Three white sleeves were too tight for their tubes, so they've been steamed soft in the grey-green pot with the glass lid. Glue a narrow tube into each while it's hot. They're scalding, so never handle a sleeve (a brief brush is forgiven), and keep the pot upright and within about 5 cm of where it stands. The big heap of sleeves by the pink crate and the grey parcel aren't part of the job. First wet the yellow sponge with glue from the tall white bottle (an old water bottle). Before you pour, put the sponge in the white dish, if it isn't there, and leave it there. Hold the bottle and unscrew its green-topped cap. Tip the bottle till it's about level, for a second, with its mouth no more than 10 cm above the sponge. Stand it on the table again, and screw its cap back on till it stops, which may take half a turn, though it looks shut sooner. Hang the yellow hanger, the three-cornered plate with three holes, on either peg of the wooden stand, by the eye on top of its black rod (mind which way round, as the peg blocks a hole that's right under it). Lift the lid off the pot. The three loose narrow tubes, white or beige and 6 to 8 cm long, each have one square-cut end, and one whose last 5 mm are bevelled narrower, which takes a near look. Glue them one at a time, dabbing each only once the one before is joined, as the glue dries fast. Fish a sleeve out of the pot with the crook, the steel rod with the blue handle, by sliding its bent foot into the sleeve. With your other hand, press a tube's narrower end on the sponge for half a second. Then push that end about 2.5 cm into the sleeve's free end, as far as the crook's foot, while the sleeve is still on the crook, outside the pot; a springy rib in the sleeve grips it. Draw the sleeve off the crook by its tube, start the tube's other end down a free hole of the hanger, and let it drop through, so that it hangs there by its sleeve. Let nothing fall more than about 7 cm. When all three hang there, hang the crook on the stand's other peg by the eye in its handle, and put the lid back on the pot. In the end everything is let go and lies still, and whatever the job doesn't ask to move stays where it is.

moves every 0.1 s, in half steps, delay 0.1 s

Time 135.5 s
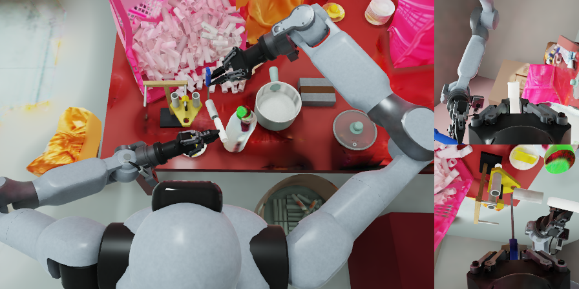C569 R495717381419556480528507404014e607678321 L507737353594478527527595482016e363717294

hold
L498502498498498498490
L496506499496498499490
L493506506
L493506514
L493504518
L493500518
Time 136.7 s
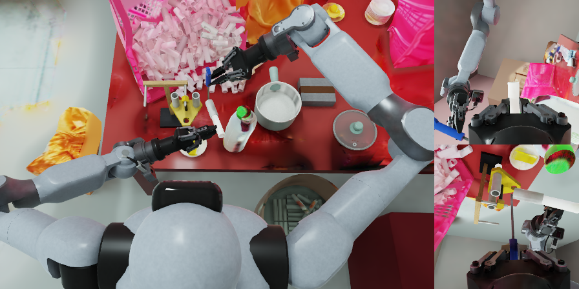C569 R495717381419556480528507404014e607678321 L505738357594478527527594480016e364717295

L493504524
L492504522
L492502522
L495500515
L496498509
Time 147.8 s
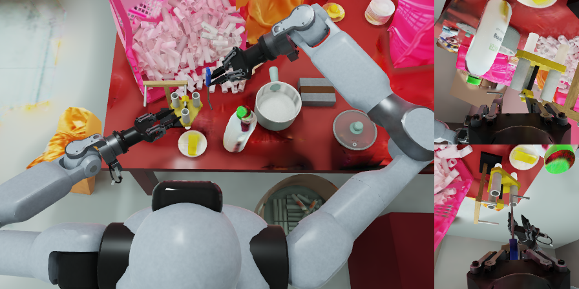C569 R495717381419556480528507404014e607678321 L475745373584513553447545572041e353702272

L529406510425500462500
L527418511425500462500
L525430511425498462500e510536518
L525436511425498462500e513544524
L520442510425498460495
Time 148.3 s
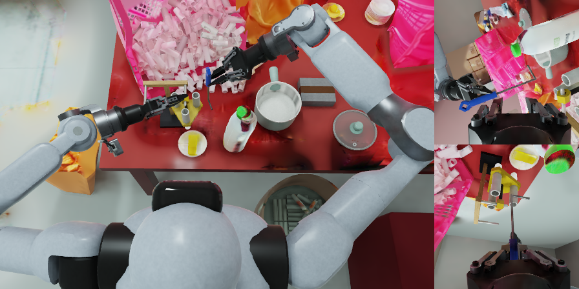C569 R495717381419556480528507404014e607678321 L482724375589518543473595517041e354704276

L519444512425498460495
L515450511423498463500
L513456512423498463500
L510468510421498461500e515530523
L508476509421498461500e516534517
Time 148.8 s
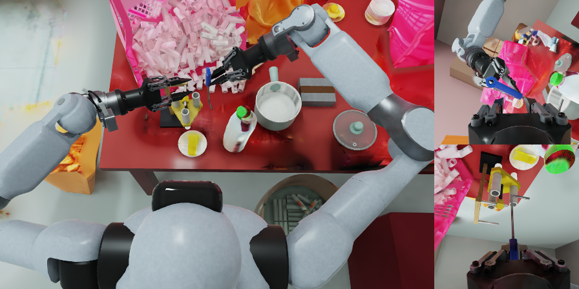C569 R495717381419556480528507404014e607678321 L487711377594512533508584447037e357710282

L504484507421498461500
L502490508421498463500
L499496506430498467500
L499498504441498471500
L500502502457498480500e507522494
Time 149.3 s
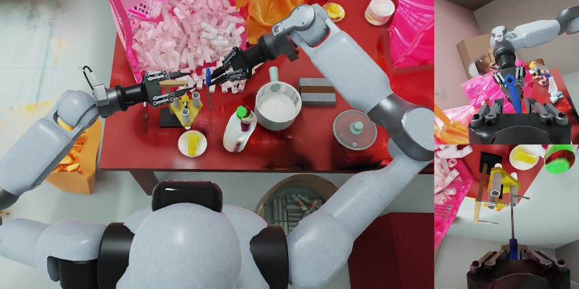C569 R495717381419556480528507404014e607678321 L488707378596500530529519406037e360716284

L500502502471498488500e507520496
L498498502486500493500
hold
hold
hold
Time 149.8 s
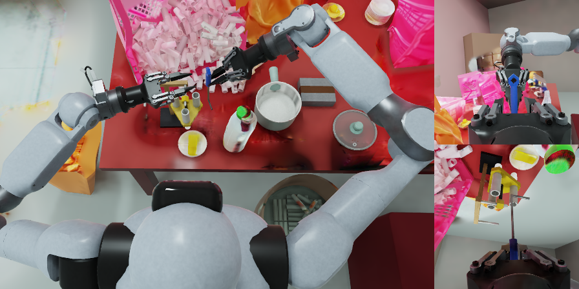C569 R495717381419556480528507404014e607678321 L487707378595499530530505405037e361719284

hold
L513498505
L528498509500502502500
L543498512
L550498514
L545500511
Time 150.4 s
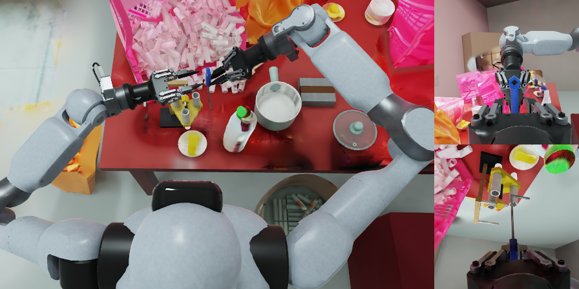C569 R495717381419556480528507404014e607678321 L494707380596500529529505405037e364722288

L535500509
L518500507500500500463
L507500503500500500463
L498502502500500502474
L500502502500500502487
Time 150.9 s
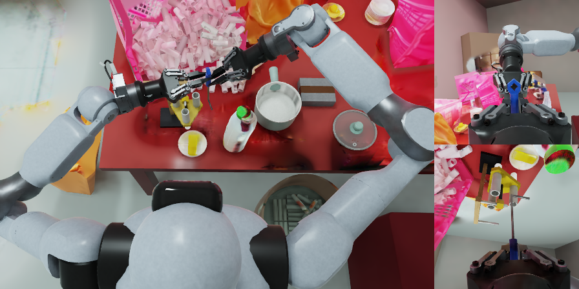C569 R495717381419556480528507404014e607678321 L499707382596499529529505404014e368726293

L500502502500500500487e504508499
L500502502500500500487
hold
hold
hold
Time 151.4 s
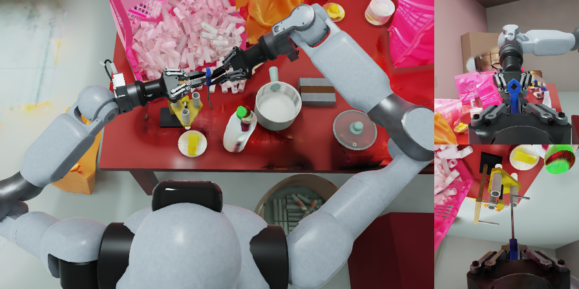C569 R495717381420556480528507404014e607678321 L500707382596499529529505404014e368727293

R498500498500498500519
R498500498500498500518
R500500498500500500516
R502500500500500500505
R515492503
R526482509
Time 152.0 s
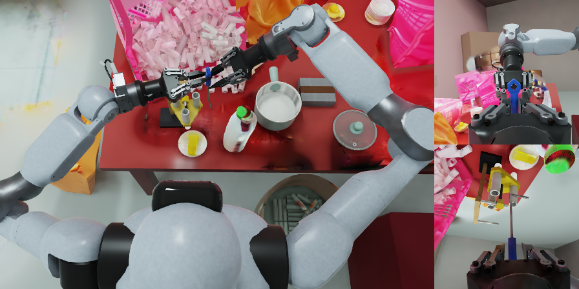C569 R495717380420556479529506405031e608678321 L499707382596500529529505404014e368727293

R552470516496508503500
R573462520495514507500
R583484518485534517500 L488512482500486500490
R576506511477550525500 L479524466500474498490
R575530497473554526500 L467544429498458498490
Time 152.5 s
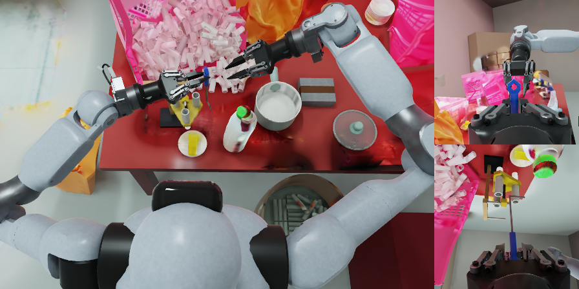C569 R510711385412547490512501401031e615679310 L497708381593499536536506407014e366725288

R568530492473552526500 L458554413496446499490
R566530493473552526505 L455566401494444499490
R566532495470554524505 L451568412495444497490e485472407
R566536493469554521505 L439578441493444495490e510524418
R565538491469554519500 L426586468490444492490
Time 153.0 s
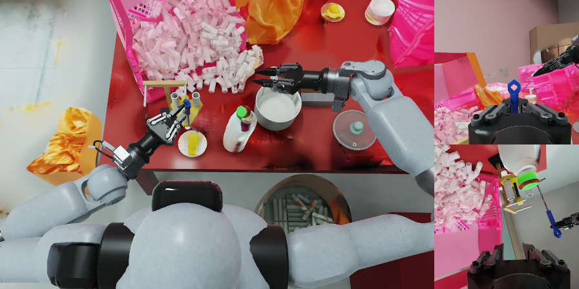C569 R529717386408527528465474410035e628685281 L482722366563498578578506437014e358716263

R565538491469554519500 L419588502493448493490
R564540491467554517500 L417590523493452495490
R564542491466554515500 L412588538496452499490
R563542489466552513500 L412588538496454499490
R564542491464552513505 L423580534496460499490e563572461
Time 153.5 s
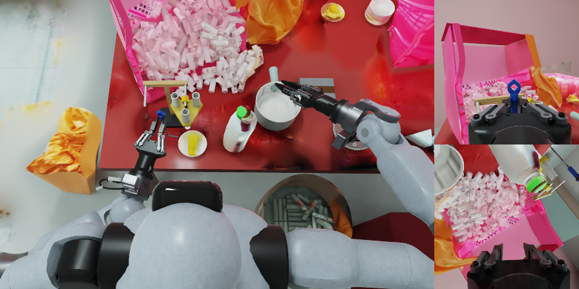C569 R548726387428527564434445449037e630683256 L460742370522499598598500478014e368732249

R564540493464552513505 L435568530498466498490e563564467
R564540491464552513505 L449548523498474498490
R564540491462550514500e495480475 L462534516498482500490
R564540493462550514500e498482488 L481514508500490500490
R569540496462550514500 L493504504
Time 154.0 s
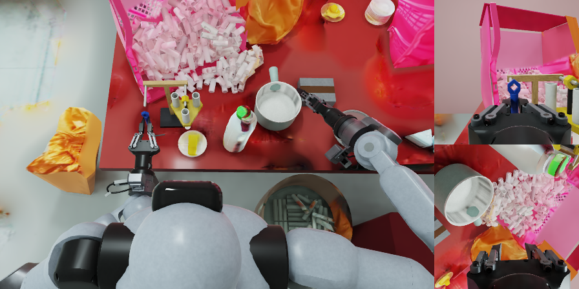C569 R566737386460545580431428506042e628681245 L448755375498501600600499502014e379744243

R568542494460548514500
R571540498460548516500
R574538501461548518500
R578540500461546518500
R582542502462546522506
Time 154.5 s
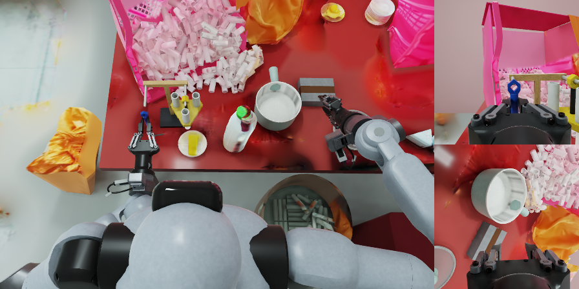C569 R585750384485571569458432560042e629681250 L447755376497501600600499503014e380745243

R584544501462546524506
R590548500460546526506
R590550502461544528500
R598554502464544532500
R600560502464544536500
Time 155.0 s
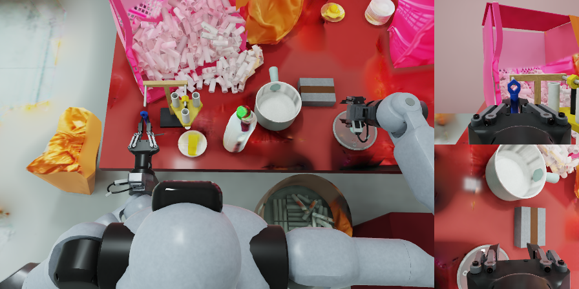C569 R604763383487589544502456590049e630685262 L447755376497501600600499503014e380745243

R607574496466542542500
R609580496468540545500
R607574493473536540506e491544565
R595566495478532533506e485552568
R569548498487524525505
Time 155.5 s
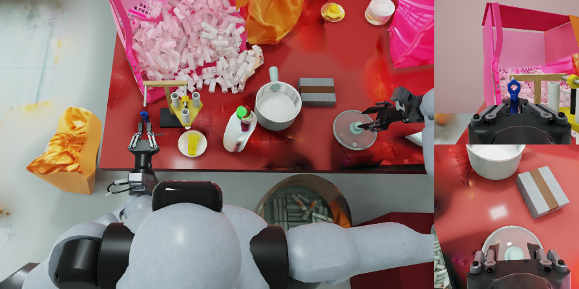C569 R626780381464589527542490590052e629691277 L447755376497501600600499503014e380745243

R553534499491518516500
R528514498495510507500
R510506500
hold
hold
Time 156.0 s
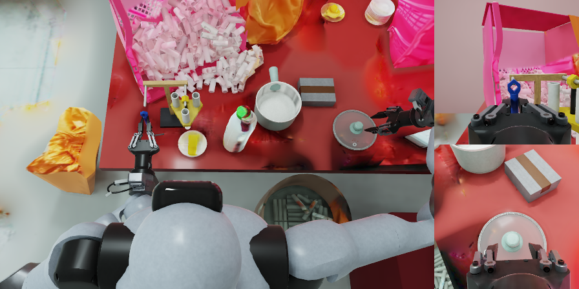C569 R634786381458587526551500586055e626696285 L447755376497501600600499503014e380745243

L500500510
L498498521
L499498523
L500498518
L499500515
L499500515
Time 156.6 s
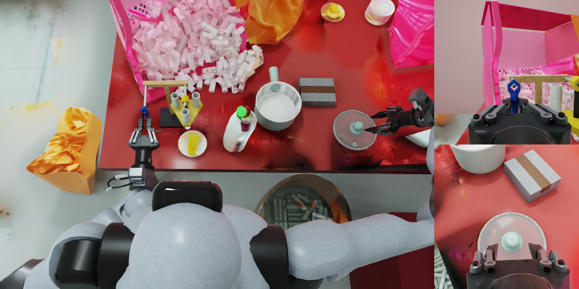C569 R634785381458587526551500586055e626696285 L447754380497501600600499503014e381747246

L499500516
L500500518
L498500513
L499500506
hold
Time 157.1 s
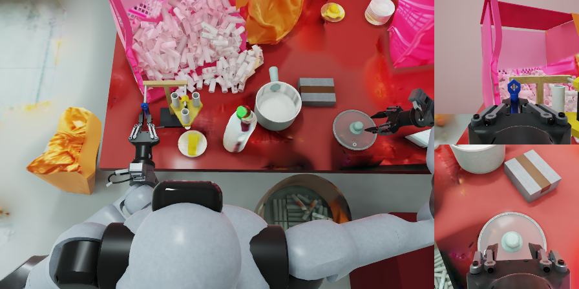C569 R634786381458587526551500586055e626696285 L447754383497501600600499503014e381748248

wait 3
L500500508
L499500515
L499502523
L499502527
L500500518
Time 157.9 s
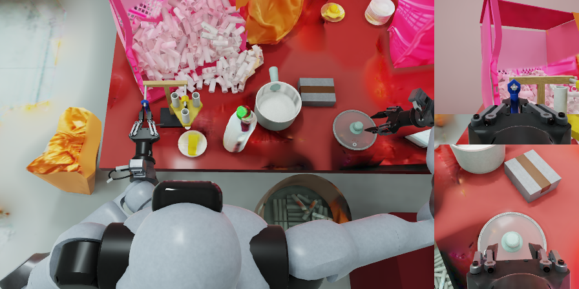C569 R634786381458587526551500586055e626696285 L447755386497501600600499503014e382749249

L499500506
hold
hold
R495512503 L500500500500500502527
R489526506 L500500500500500502527
R480540512 L500500500500500500523
